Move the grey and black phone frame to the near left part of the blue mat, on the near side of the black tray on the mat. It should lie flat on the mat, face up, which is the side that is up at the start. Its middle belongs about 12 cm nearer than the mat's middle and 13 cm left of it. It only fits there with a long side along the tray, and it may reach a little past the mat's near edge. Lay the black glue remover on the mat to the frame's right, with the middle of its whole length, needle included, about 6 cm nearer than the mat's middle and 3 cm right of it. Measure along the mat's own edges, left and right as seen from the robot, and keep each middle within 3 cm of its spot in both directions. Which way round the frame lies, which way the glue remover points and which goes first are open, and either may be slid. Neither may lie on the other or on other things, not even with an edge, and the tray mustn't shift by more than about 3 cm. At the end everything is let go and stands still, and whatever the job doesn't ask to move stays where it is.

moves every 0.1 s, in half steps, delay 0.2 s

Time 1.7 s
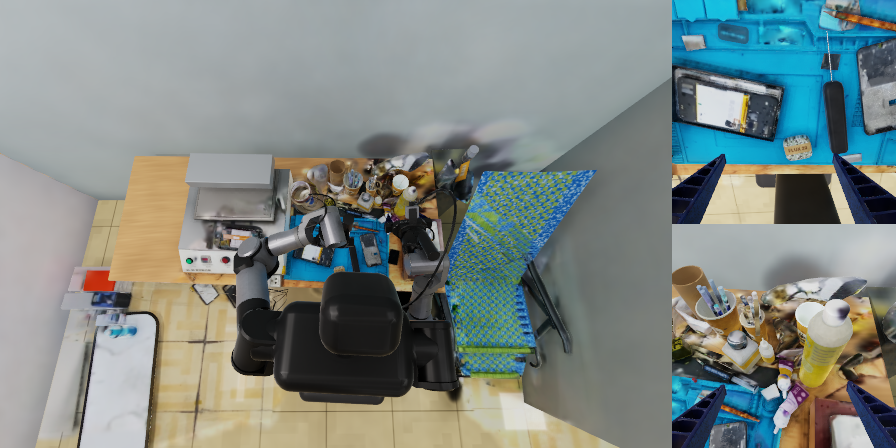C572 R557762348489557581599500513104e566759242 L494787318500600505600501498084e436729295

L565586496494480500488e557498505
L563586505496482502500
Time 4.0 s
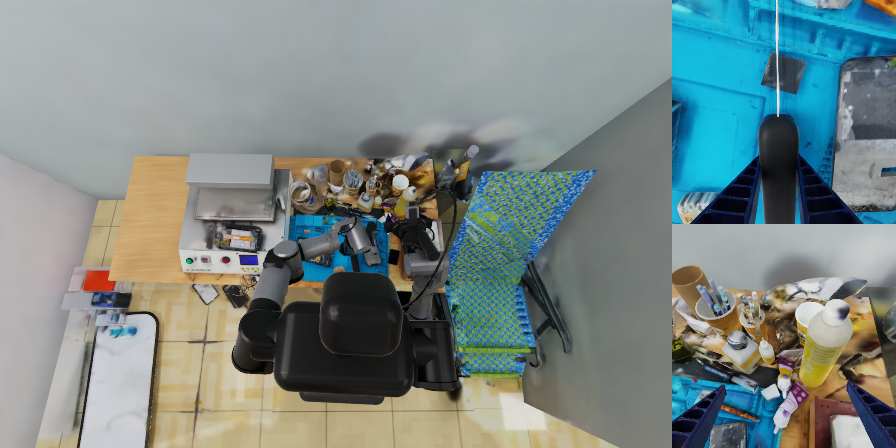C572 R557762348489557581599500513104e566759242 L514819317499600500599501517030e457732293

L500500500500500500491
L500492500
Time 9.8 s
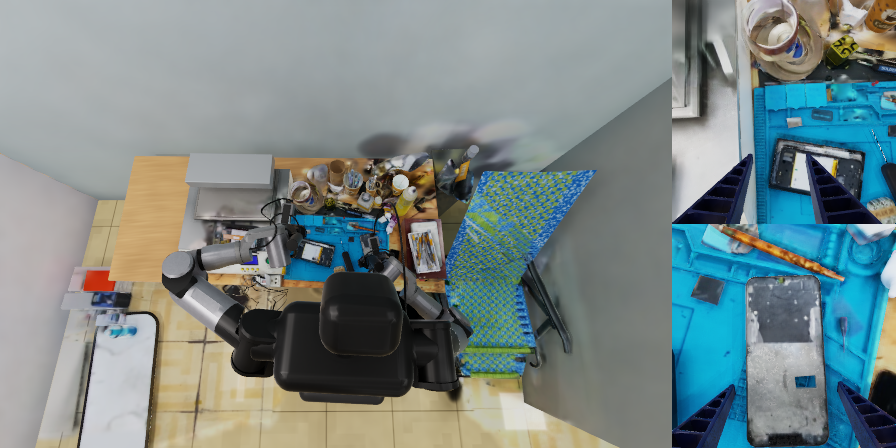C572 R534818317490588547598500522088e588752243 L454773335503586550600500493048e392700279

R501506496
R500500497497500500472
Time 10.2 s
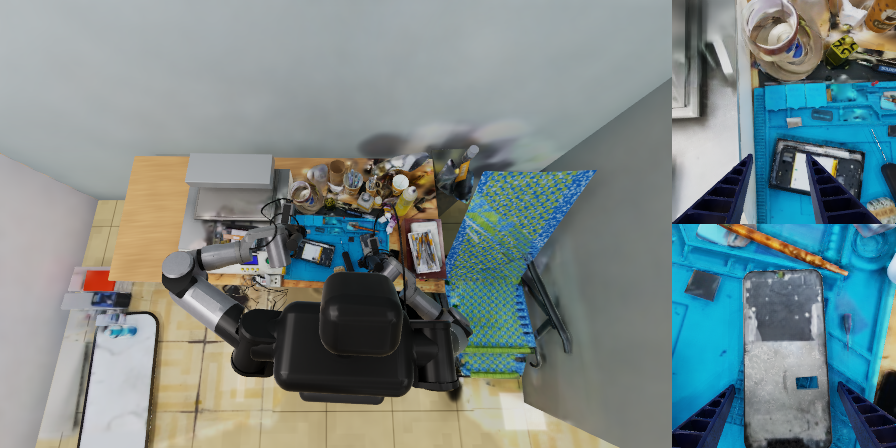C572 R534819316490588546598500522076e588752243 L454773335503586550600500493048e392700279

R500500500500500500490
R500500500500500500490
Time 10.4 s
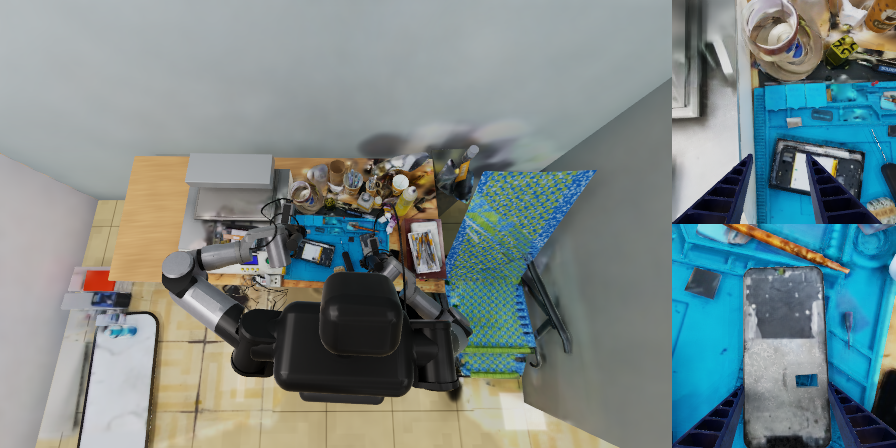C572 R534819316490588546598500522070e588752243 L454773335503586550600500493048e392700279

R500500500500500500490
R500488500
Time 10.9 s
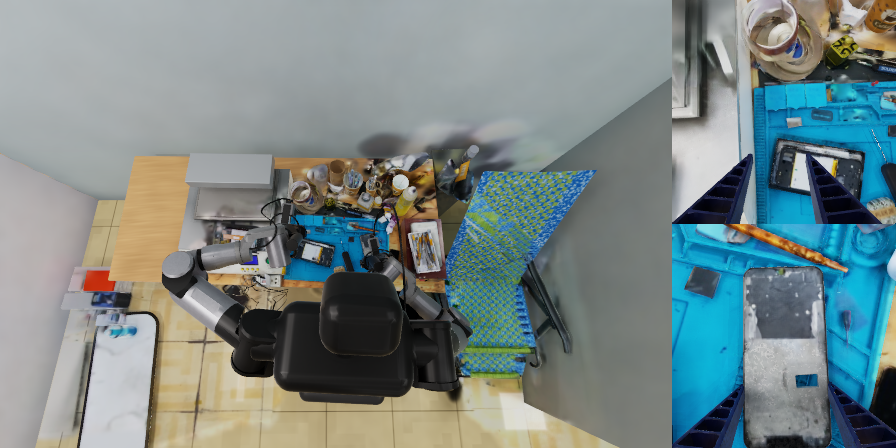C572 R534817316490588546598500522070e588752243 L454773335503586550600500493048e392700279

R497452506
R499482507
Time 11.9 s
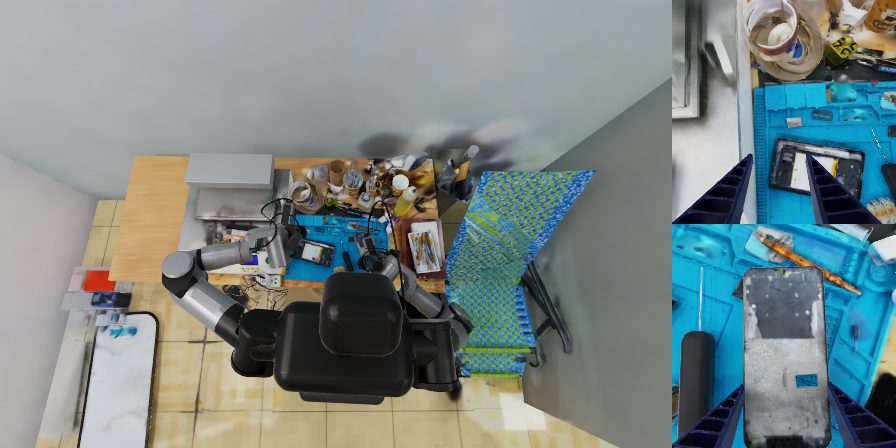C572 R524808313482588543591499541070e587751248 L454773335503586550600500493048e392700279

R383498463500440503490
R383498463501440501490e451506542
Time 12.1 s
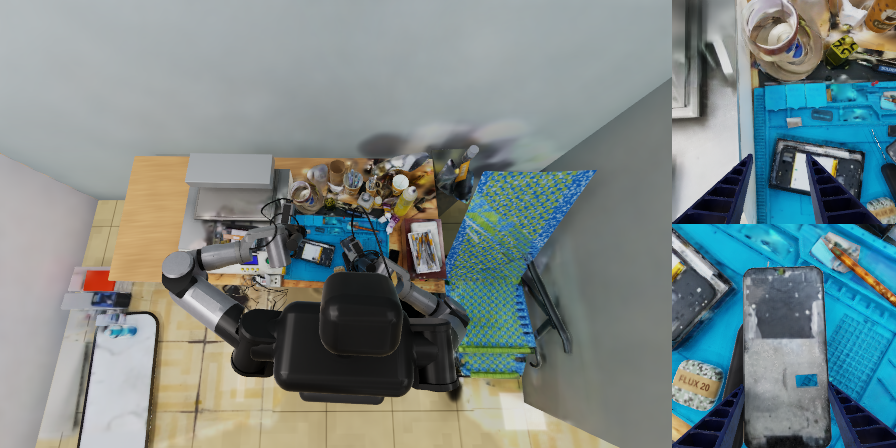C572 R512808309472589537580500561070e584751253 L454773335503586550600500493048e392700279

R384500461500438500490e442504547
R384500461500440500490
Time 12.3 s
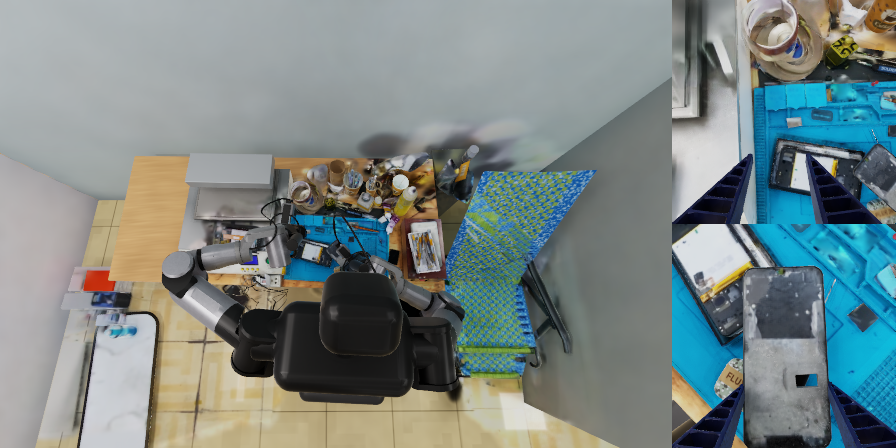C572 R500808305464588530564500577070e580752257 L454773335503586550600500493048e392700279

R387500464500440500490
R390508464500442500490
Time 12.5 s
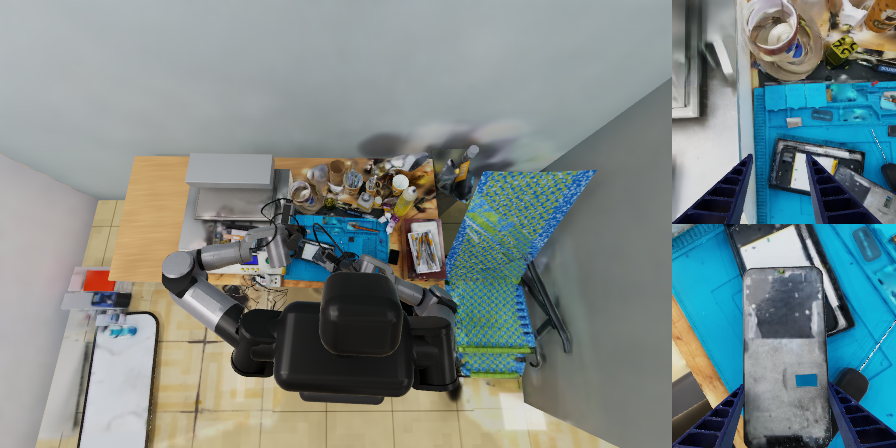C572 R488808301458588521545500589070e573752263 L454773335503586550600500493048e392700279

R396516469501446499490
R442540481501468499490
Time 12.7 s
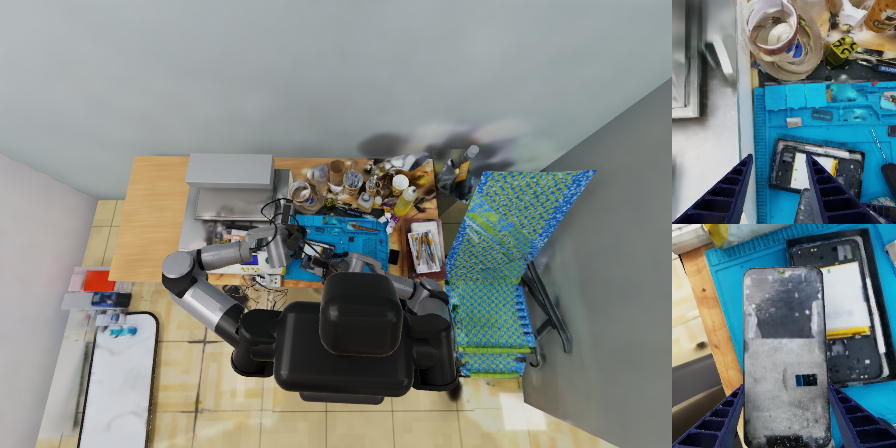C572 R476808297454588511525500597070e566750268 L454773335503586550600500493048e392700279

R483560495500492500490
R507558498e503498503
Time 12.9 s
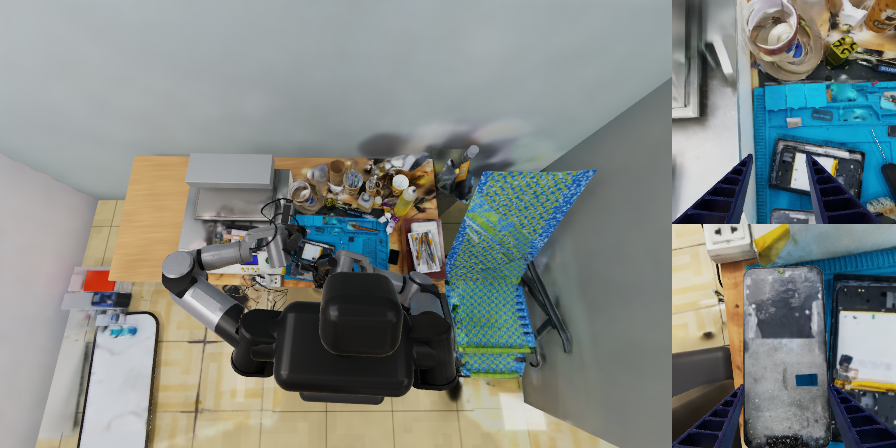C572 R468810294452588506511500599070e561750270 L454773335503586550600500493048e392700279

R503536497e502494510
R500514500
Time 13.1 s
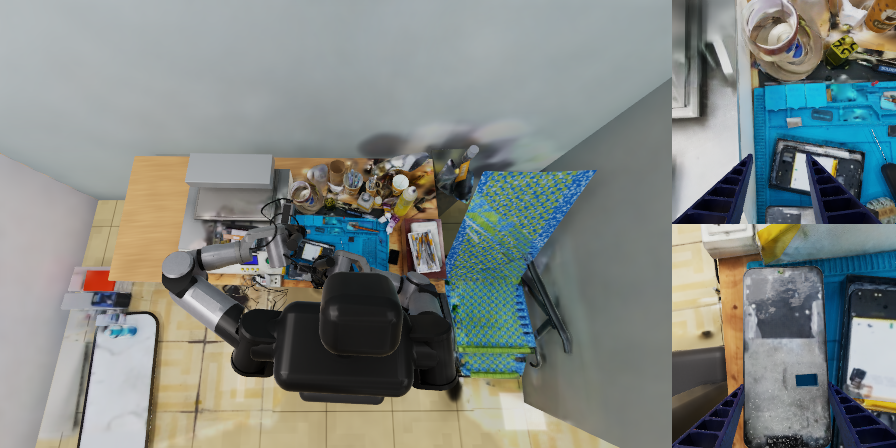C572 R469817294453588505512501599070e560750271 L454773335503586550600500493048e392700279

R501506499
hold
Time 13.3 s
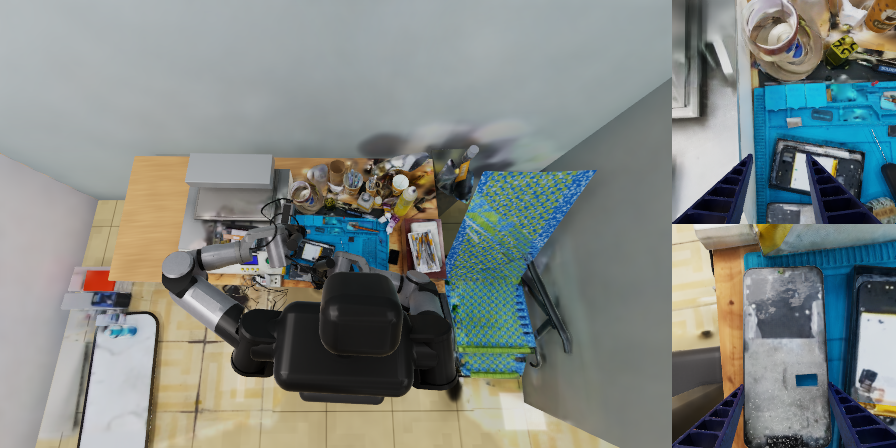C572 R469819294453588505512500599070e561749271 L454773335503586550600500493048e392700279

hold
R500502500501498499514
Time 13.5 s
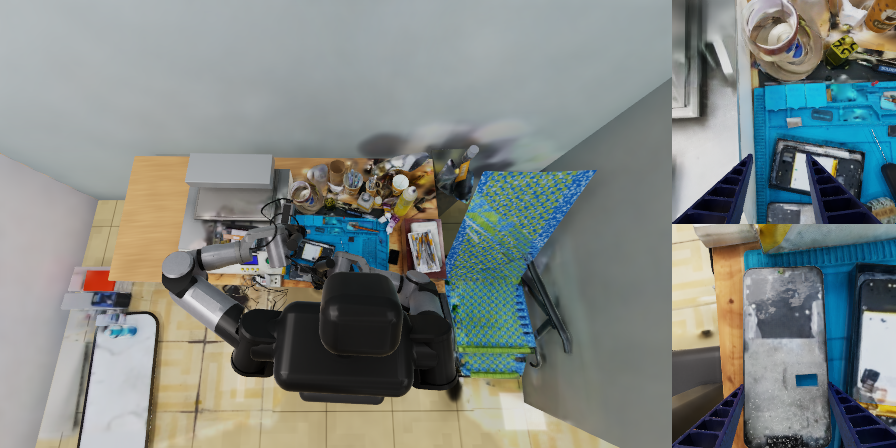C572 R469819294453588505512500599070e561749271 L454773335503586550600500493048e392700279

R500500500500498500507
hold
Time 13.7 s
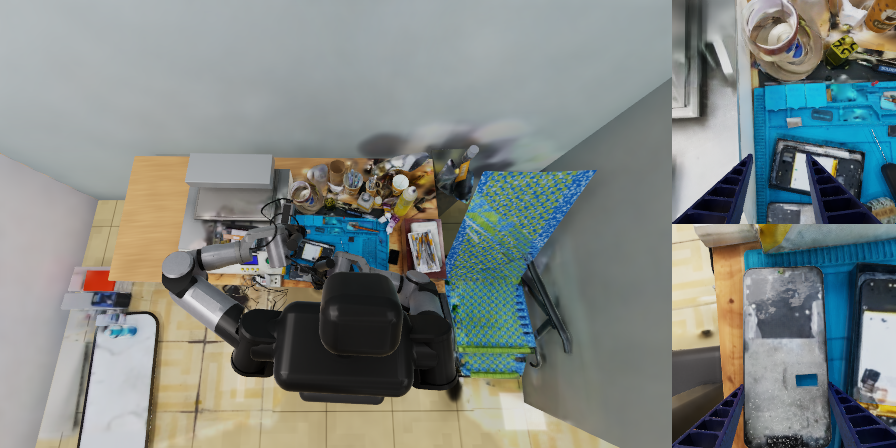C572 R468819294453588505511500599072e561749271 L454773335503586550600500493048e392700279

R503502503
hold
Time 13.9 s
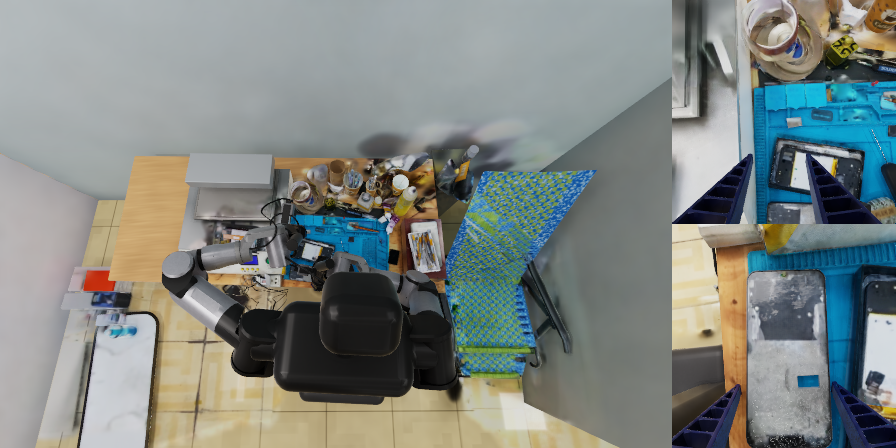C572 R468819294453588505511500599077e561749272 L454773335503586550600500493048e392700279

hold
hold
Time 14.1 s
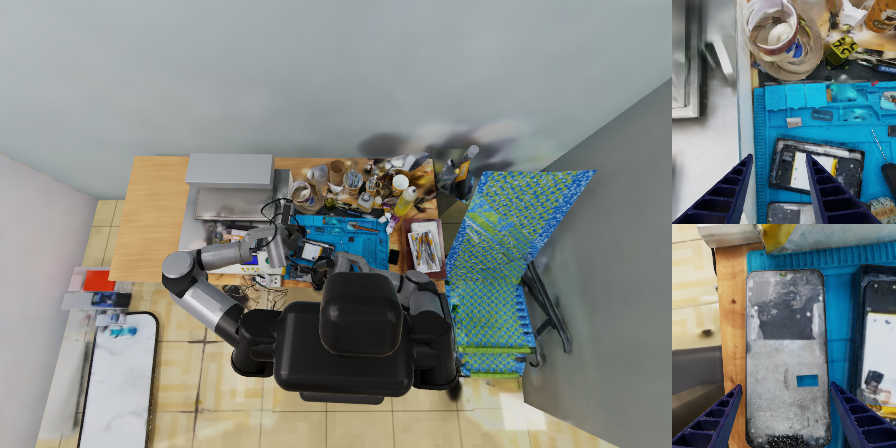C572 R468819294453588505511500599076e561749272 L454773335503586550600500493048e392700279

R501474501
R501450501
R510412504
R524394503
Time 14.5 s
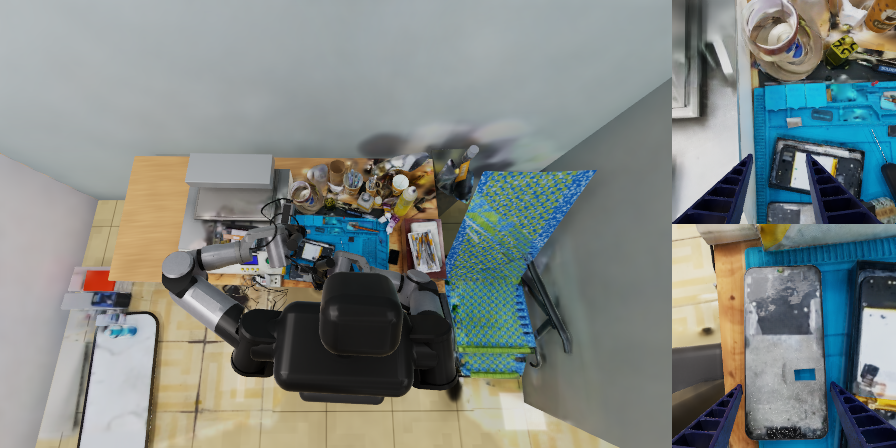C572 R470815294454589505511500599076e562748273 L454773335503586550600500493048e392700279

R539400511
R546414509
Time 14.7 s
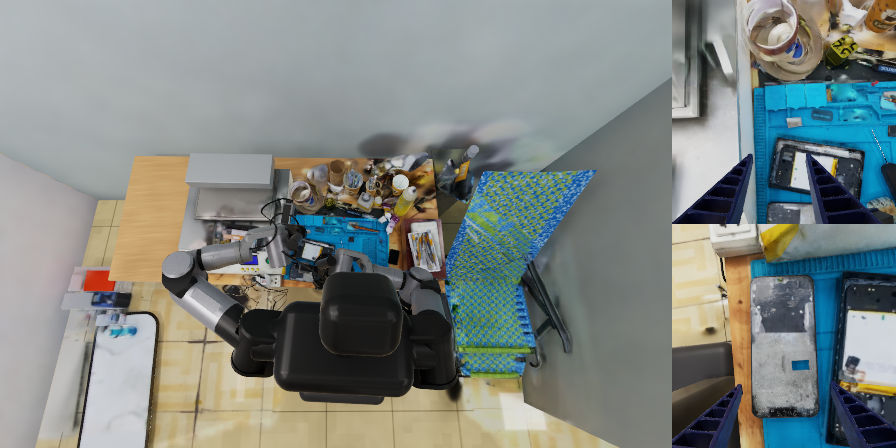C572 R473805295454589505512501599076e564746275 L454773335503586550600500493048e392700279

R527452506
R501480501
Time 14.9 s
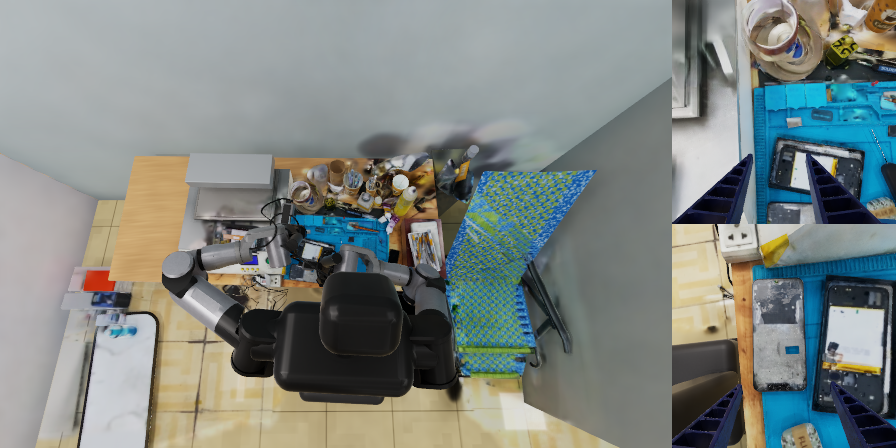C572 R478796296454589504511501599076e568744277 L454773335503586550600500493048e392700279

R496496496
R497496495
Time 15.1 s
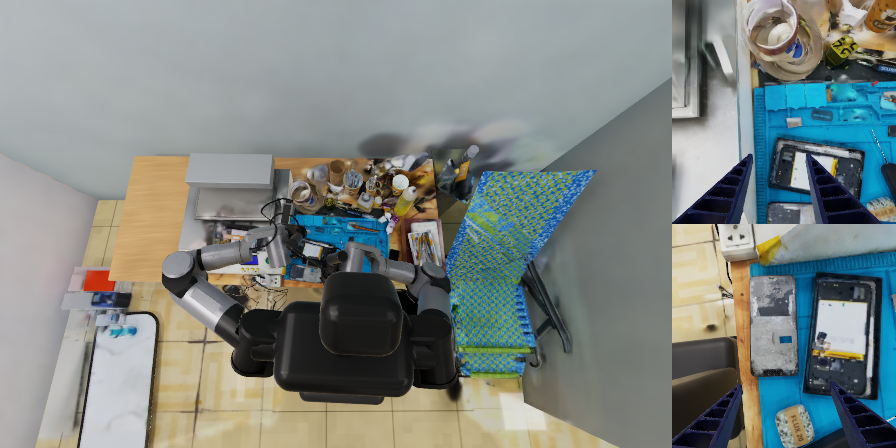C572 R479795297453588505511500599076e570743278 L454773335503586550600500493048e392700279

R497496495
R496496496
R497498497
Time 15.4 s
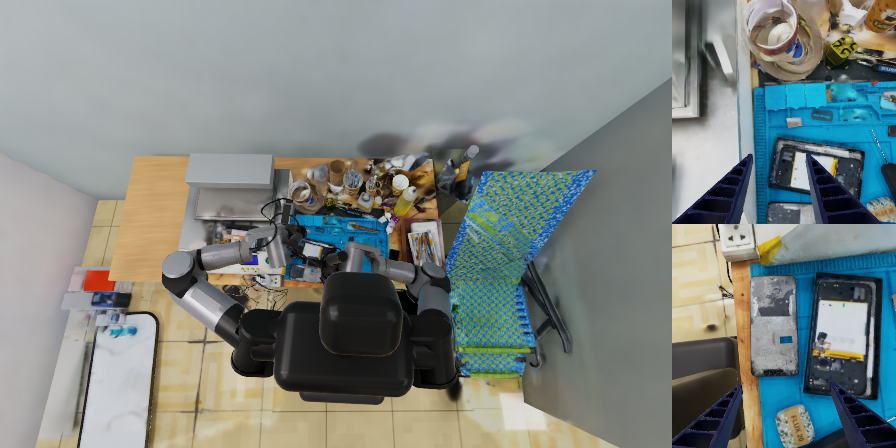C572 R479794296453588505511500599076e570743278 L454773335503586550600500493048e392700279

hold
hold
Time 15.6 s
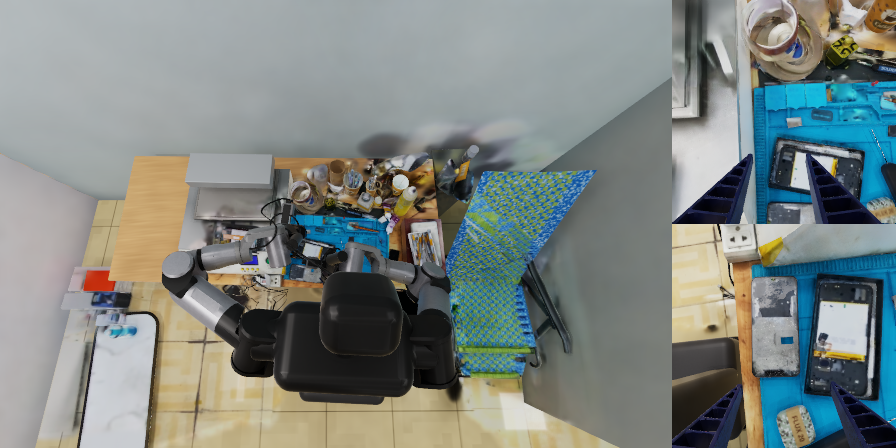C572 R479794296453588505511500599076e570743278 L454773335503586550600500493048e392700279

hold
hold
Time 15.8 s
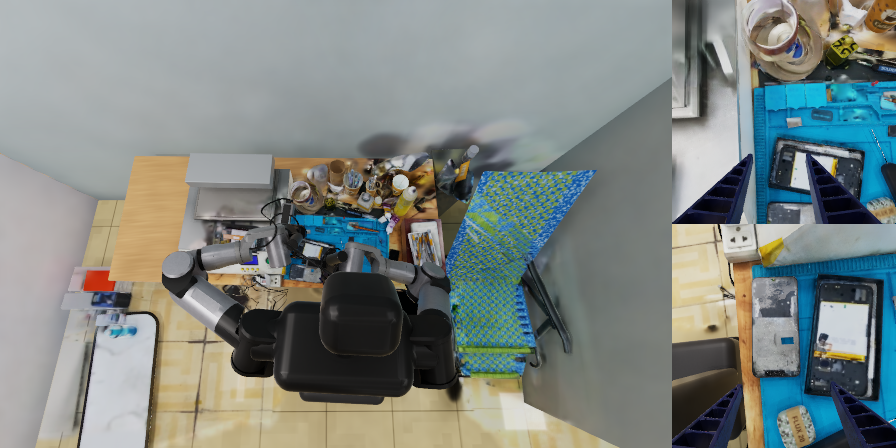C572 R479794296453588505511500599076e570743278 L454773335503586550600500493048e392700279

hold
hold
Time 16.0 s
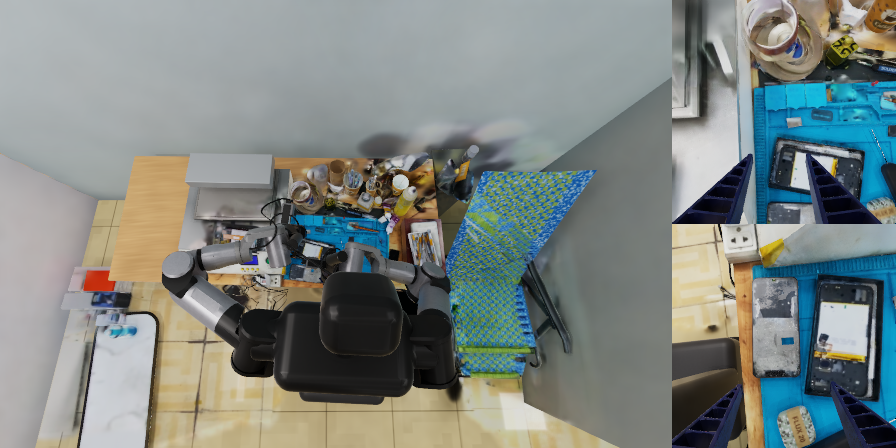C572 R479794296453588505511500599076e570743278 L454773335503586550600500493048e392700279

hold
hold
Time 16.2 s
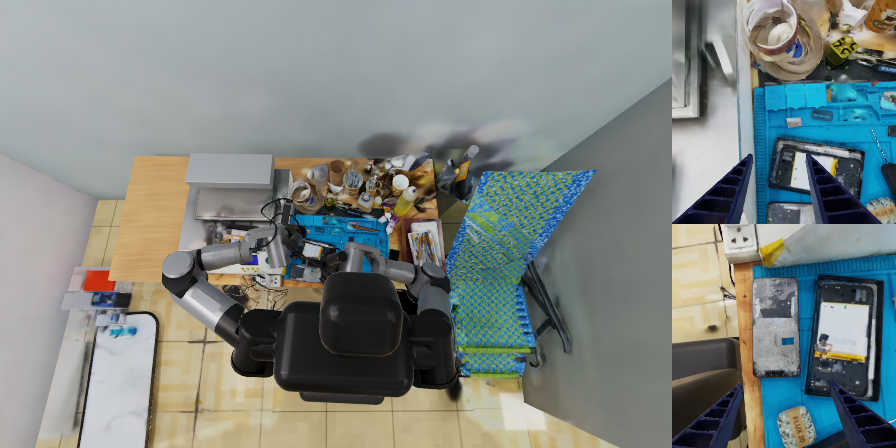C572 R479794296453588505511500599076e570743278 L454773335503586550600500493048e392700279

hold
hold
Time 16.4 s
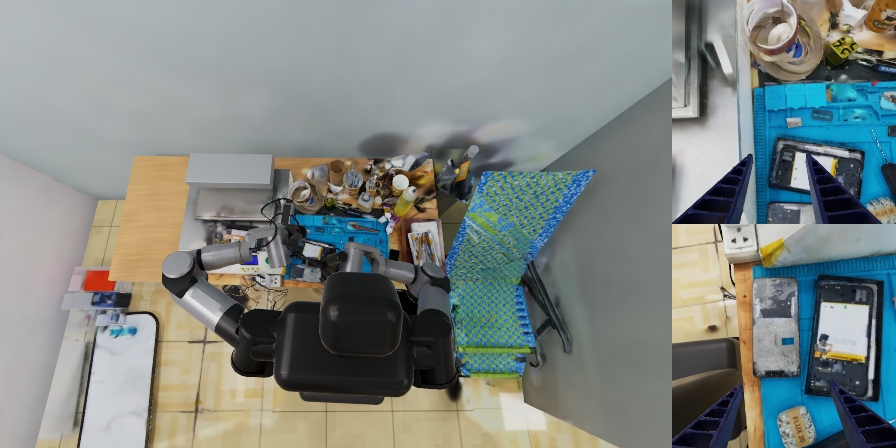C572 R479794296453588505511500599076e570743278 L454773335503586550600500493048e392700279

hold
hold
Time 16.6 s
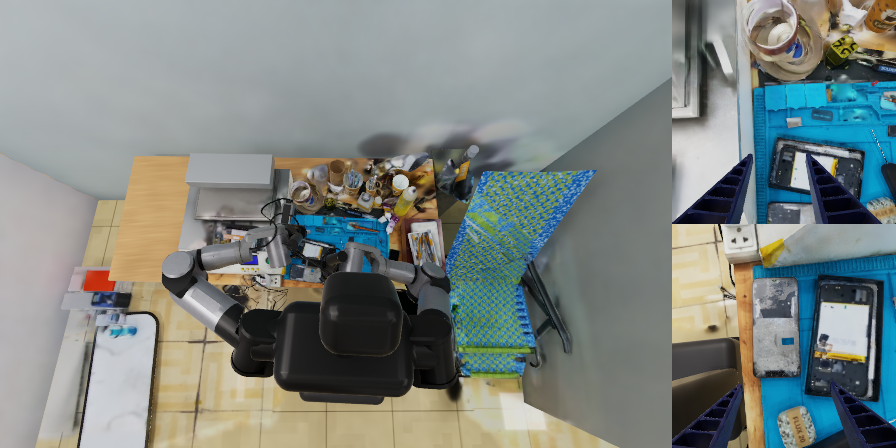C572 R479794296453588505511500599076e570743278 L454773335503586550600500493048e392700279

done
